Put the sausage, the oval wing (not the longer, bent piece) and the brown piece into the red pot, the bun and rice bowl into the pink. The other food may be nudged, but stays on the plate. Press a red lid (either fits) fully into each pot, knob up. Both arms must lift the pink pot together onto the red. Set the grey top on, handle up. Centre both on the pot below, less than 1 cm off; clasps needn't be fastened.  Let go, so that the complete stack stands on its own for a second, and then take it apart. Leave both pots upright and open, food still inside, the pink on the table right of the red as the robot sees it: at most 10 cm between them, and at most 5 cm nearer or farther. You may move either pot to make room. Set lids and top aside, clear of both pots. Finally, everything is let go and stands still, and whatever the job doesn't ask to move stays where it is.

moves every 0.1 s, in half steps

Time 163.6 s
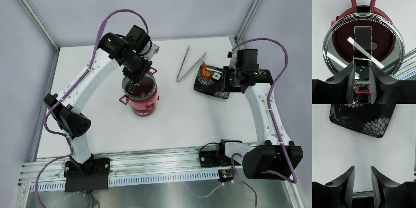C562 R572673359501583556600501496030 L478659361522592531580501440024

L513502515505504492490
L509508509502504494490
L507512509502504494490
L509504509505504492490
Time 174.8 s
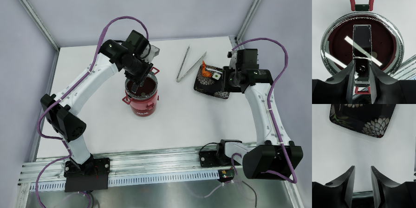C562 R572673359501583556600501496030 L480664363528590533579498439024

L484462495498498502490
L472438494498494504490
R470490500498486500514 L424440495500482502490
R440480498496474500514 L374462492500470502490
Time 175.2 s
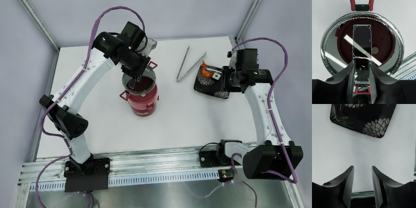C562 R572672359501583556600501496034 L478657364528589535580498440024

R392472497494454500510 L331512481494458506490
R364478491488442497500 L323528478498454502490
R351490484480438495500 L337538485504454500490
R349496482478440493500 L354548499512454499490
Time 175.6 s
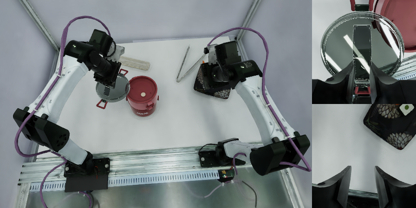C562 R548665361483583553596501529044 L446665359514593533594498465024

R351500482479444491500 L363560511514454499490
R353502480481446491500 L367572517514452499490
R355504481481452489500 L370580520516454501490
R357504481483456489500 L374586524516454501490
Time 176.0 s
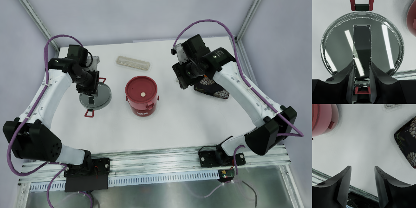C562 R523663360471586541583501556044 L424679357505594533600498491024

R357506483483460487500 L406606524518466503490
R359510481483462487500 L434620530520476503490
R361518481483466485500 L468624532520490505490
R363524479485468483500 L484616537522496505490
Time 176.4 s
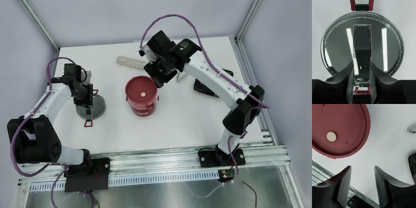C562 R497662360466589531569501573044 L415701354501595533600498504024

R383532476485474483500 L489586545522498505490
R405538476487480483500 L489566543520498503490
R455534477489488485500 L489538541518498503490
R491524481491494487500 L490524535518498503490
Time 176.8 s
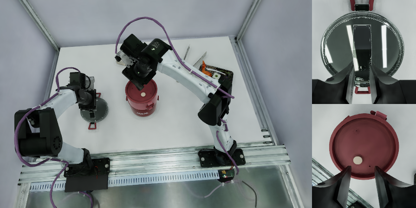C562 R480666359466591524560501580044 L414712356501593537600498504024

R513516483491498489500 L492522528514498505490
R515508487493500491500 L493526518510500505490
R511508491494500494500 L493520514506500504490
R511510491494500494500 L493514510
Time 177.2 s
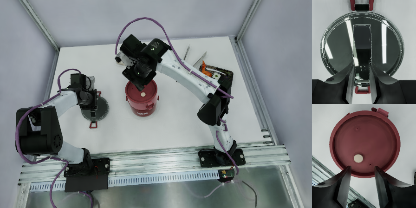C562 R480666358467591524560501580044 L414714359500591540600498504024

R511512491494500494500 L494512506
R511514491494500494500 L494512506
R511512491494500494500 L494512506
R511512491494500494500 L494512506
R509514491494500494500 L494512504
R511512491494500494500 L496512504
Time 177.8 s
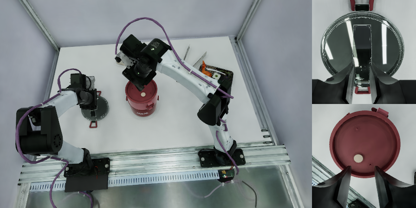C562 R480666358467591524560501580044 L414714359500591541600498504024

R509514491494500494500 L496512502
R510512493494500494500 L496512500
R509514491494500494500 L496512500
R511512491494500494500 L496512500
R509514491494500494500 L496512500
R510512493494500494500 L496512500
R509512491494500494500 L496512500
R509512491494500494500 L496512500
R509512491494500494500 L496512500
R511512491494500494500 L496512500
R510514493494500494500 L496512500
R509512493494500494500 L496512500
R509512493494500494500 L496512500
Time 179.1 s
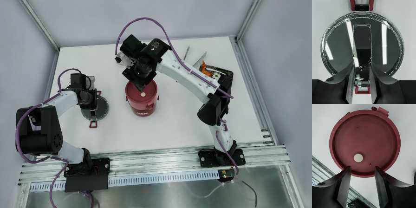C562 R480666358467592523560501580044 L414714359500591541600498504024

R507512492496500494500 L496512500
R507512492496500494500 L496512500
R506512494496500496500 L496512500
R506512494496500496500 L496512498
R501514492496500496500 L496512498
R497518488496500496500 L496512498
R499518490496500496500 L496512498
R495522486496500496500 L496512498
R491524483496500496500 L496512498
R491524485496500496500 L496512498
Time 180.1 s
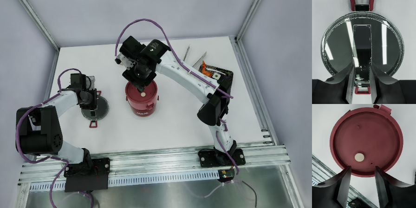C562 R480667357468592522559501580044 L414714359500591541600498504024

R491524487 L496512498
R494530494 L496512498
R496532494 L496512498
R496530494 L496512498
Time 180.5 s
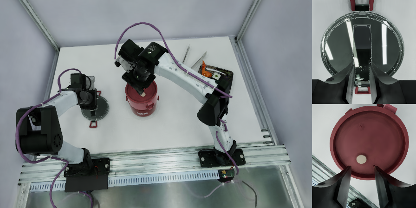C562 R480670356470593521559501581044 L414714359500591541600498504024

R494522496 L496512498
R494518496 L496512498
R496516494 L496512498
R496516494 L496512498
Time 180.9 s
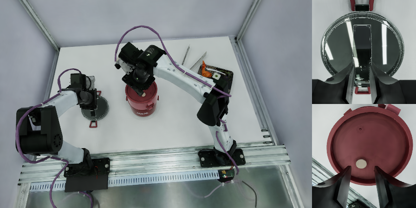C562 R480674356470593520559501581044 L414714359500591542600498504024

R499512492 L496512498
R499506492 L496512498
R499504492 L496512498
R499500492 L496512498
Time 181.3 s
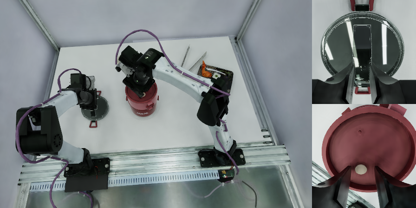C562 R480678356471594520559501581044 L414714359500591542600498504024

R499492492504502504500 L496512498
R499490492 L496512498
R499490492 L496512498
R501490492 L496512498
R501490492 L496512498
R501490492 L496512498
R501490492 L496512498
R501490492 L496512498
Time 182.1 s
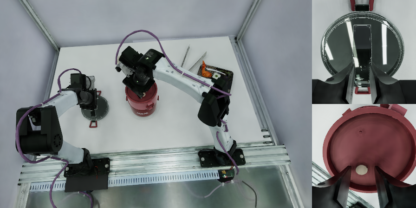C562 R479678356471593520559502580044 L414714359500591542600498504024

R501492492 L496512498
R502492494 L496512498
R504492494 L496512498
R504492494 L496512498
R504492494 L496512498
R504492494 L496512498
R504490494 L496512498
R504492494 L496512498
R504492494 L496512498
R504492494 L496512498
R504492494 L496512498
R504492494 L496512498
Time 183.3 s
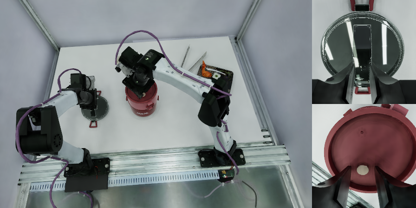C562 R479678356470593520560502580044 L414714360500591542600498504024

R504492496 L496512498
R502492498 L496512498
R500494500 L496512498
L496512498
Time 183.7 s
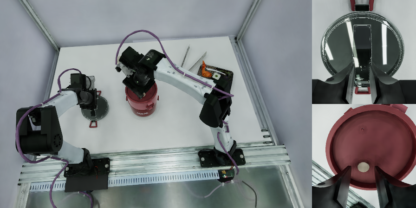C562 R479677355470593521560501580044 L414714360500591542600498504024

L496512498
L496512498
R500506502 L496512498498498502532
R500510502 L496512498500498502532
R502514502 L496512498498498502530
R502516502 L497514488
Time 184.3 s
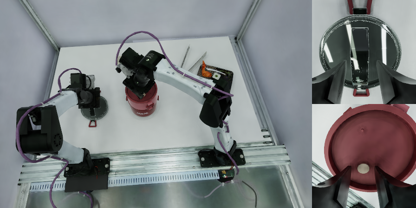C562 R479678355470593521560501580044 L414714361500590544600498504054

R500510502 L497514484494498502500
R500510502 L497514484494498502500
R500510502498498500460 L497496484494498502500
R500510502498498500460 L497478484492498501500
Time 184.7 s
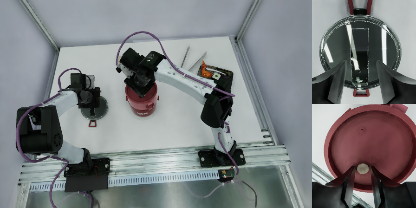C562 R479678356469593522560501580025 L414714361500590544600498504054

R500510500498498500470 L497460484492498501500
R500510500498498500480 L497442484494498502500
R500510500498498500480 L497446492
R500510500496498500480 L497456492
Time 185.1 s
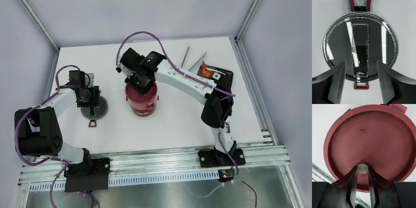C562 R479678356469592523560501580020 L414710361500591542600498504054

R500510500 L495444490
R500510500 L493426488
R500498500 L479384487504490502500
R500486500 L467358480508486503500
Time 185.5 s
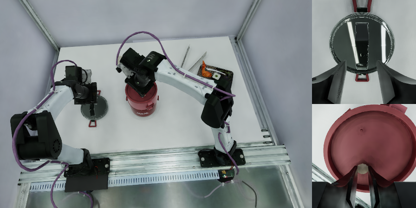C562 R479678356469592522560501580020 L413701361499590543600498505054

R500464500 L456348465506480502500
R500442502 L455352453504478502500
R500458502 L457378445498478500500
R506494498493500491490 L464404442496480500500
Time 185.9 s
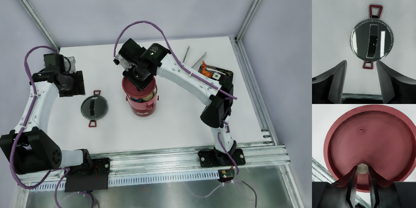C562 R478666356464590526560501580020 L405679360494586550599499514054

R525500492489502487490 L477442448494486500500
R533478490489502487490 L493470459492490499500
R577474485493510491490 L502484470494494498500
R620486476494516494490 L501484478
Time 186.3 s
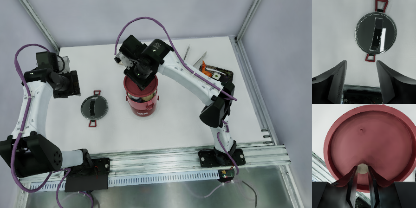C562 R483664354468592524561501579020 L403676356492588547598499518054

R662524468491524491490 L501480484
R664522475498528500490 L501480488
R643528483505532508490 L501480488
R631544486507532509490 L499478490
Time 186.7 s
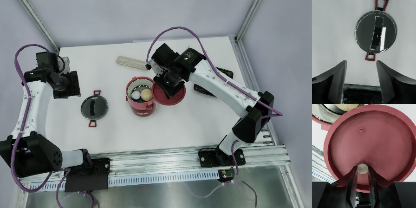C562 R512669347476594524572501570020 L403676356493588546598499518054

R625562490506536506490 L499478490
R625568494506540504490 L499478490
R625572494506546504490 L501478490
R627572494506550502490 L501480490
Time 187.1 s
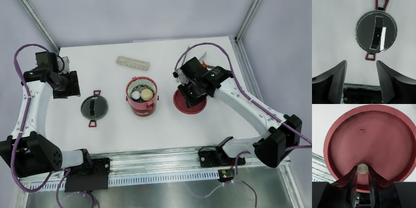C562 R532679342479594528583502555020 L403676356492589546598499518054

R627576494506556502490 L501482490
R627580494504560500490 L501484490
R625588492504564500490 L501484490
R625592492504568498490 L501484492
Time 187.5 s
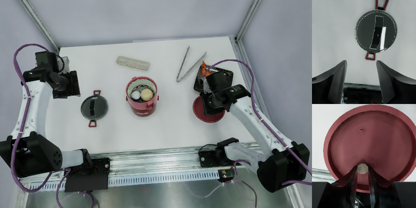C562 R556694338491593535598502522020 L403675355492589546598499518054

R611602495504566498490 L501484492
R598606498504562498490 L501484492
R560598508504538498490 L501484492
R531584516506520498490 L501484492
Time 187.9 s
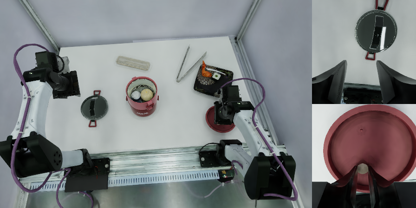C562 R570710334502594535600501491020 L403675355492589546598499518054

R510556527508506499490 L501484492
R504542526506502500490 L500484494
R505532522 L500490496
R503530516
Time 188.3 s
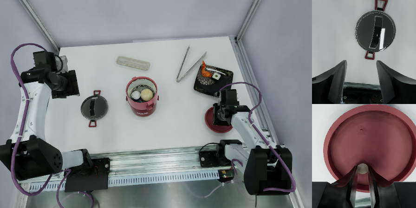C562 R570717336502592538600501490020 L403673355492588547598499519054

R501524508
R502516506
R504510504
R504510502
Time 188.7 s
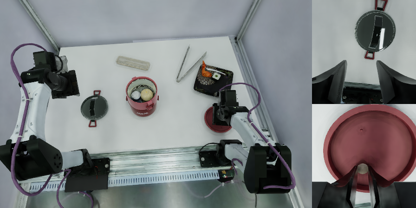C562 R570718338502592540600502491020 L403673355492588547598498519054

R502510498
R502510496
R502512496494500500490
R502512496494502500490
R502512496494502500490
R502512494494502500490
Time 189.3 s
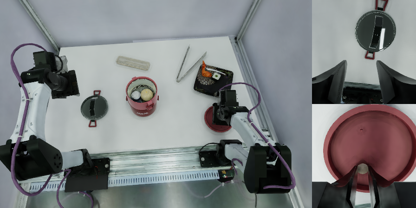C562 R570718338502592540600502490020 L403673354492588547598499520054

R504512494494502500490
R504512494494502500490
R504510494494502500490
R502510496494502500490
R502510496494502500490
R502510496494502500490
R504510496494502500490
R504510496494502500490
R504508496
R502506498
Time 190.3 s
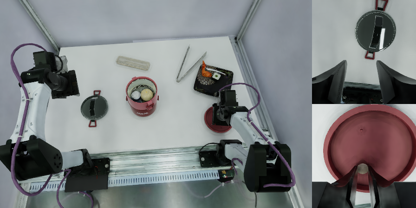C562 R570719338502592539600502490020 L403673354492588547598499520054

R502506498
R502506498
R502506498
R502506498
R502504498
R502504498
R502504498
R502508498
R502512498
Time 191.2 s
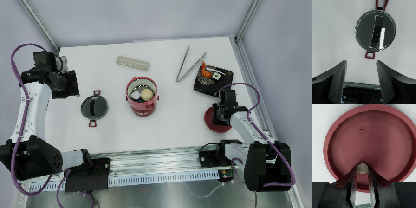C562 R570719338502592539600502490020 L403673354492588547598499520054

R502512498
R500512496
R500510496496500500514
R500512494496500500514
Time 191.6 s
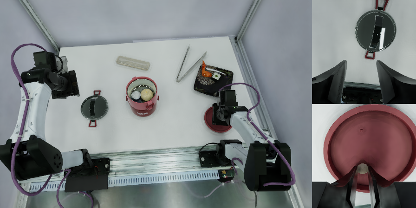C562 R570719338503592540600501490026 L403673354492588547598499520054

R502510494496500500514
R503510492
R503510490
R501510490
R501510490
R501476490
R503442490
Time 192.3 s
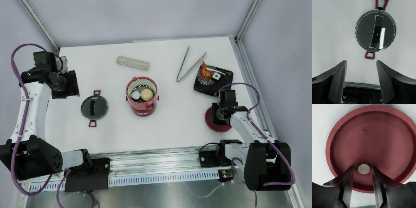C562 R570718338503592539600501490034 L403673354492588547598499520054

R476400502494486500500
R447368521496470500500
R412370526492456499500
R392390521486448497500
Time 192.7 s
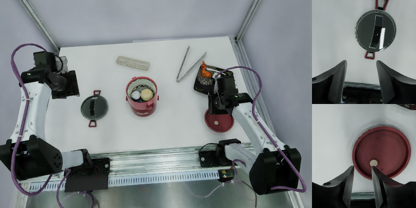C562 R561698346495589545600502507034 L403673354492588547598499520054

R384412521480452495500
R384418525482458495500
R384418535486464495500
R383418541490468495500
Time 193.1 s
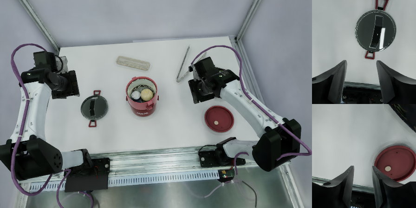C562 R540684353485591538595502533034 L403673354492588547598499520054

R381424542490474493500
R379430542490476493500
R377438544491480491500
R377442544491484491500
